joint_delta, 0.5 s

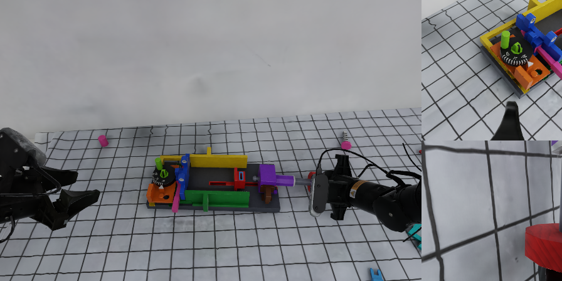R joints 10 107 -35 -14 -27 -66, 396 -215 32, 72 21 -66, 69 -9 72, 13. L joints 35 66 -39 -59 62 99, 276 274 207, 60 -49 -63, -63 -78 1, 59. Camera 24 39 577, 69 2 -72, -1 -100 -4

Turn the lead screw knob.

R489485463409564564487 L500500500500500500501
